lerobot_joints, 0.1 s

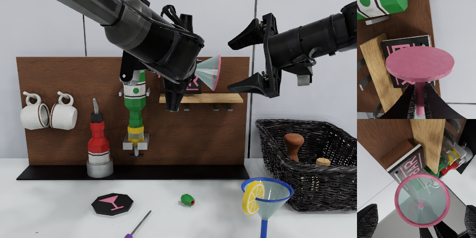R joints 7 112 -85 81 45 23, 500 -91 259, 52 78 -36, -65 8 -76, 91. L joints -44 119 -88 -75 -40 -19, 514 12 257, 98 -7 -21, 20 -16 97, 9. Camera -185 29 355, 96 -2 -28, -2 -100 0
{"right_j1.pos": 6.8, "right_j2.pos": 111.7, "right_j3.pos": -85.2, "right_j4.pos": 81.2, "right_j5.pos": 45.2, "right_j6.pos": 23.2, "right_grip.pos": 91, "left_j1.pos": -44.3, "left_j2.pos": 119.1, "left_j3.pos": -87.6, "left_j4.pos": -74.8, "left_j5.pos": -40.2, "left_j6.pos": -18.7, "left_grip.pos": 9}

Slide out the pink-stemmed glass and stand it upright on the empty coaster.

{"right_j1.pos": 7.0, "right_j2.pos": 112.3, "right_j3.pos": -86.2, "right_j4.pos": 81.1, "right_j5.pos": 44.9, "right_j6.pos": 22.6, "right_grip.pos": 91, "left_j1.pos": -44.2, "left_j2.pos": 120.0, "left_j3.pos": -88.9, "left_j4.pos": -75.7, "left_j5.pos": -39.9, "left_j6.pos": -19.8, "left_grip.pos": 0}
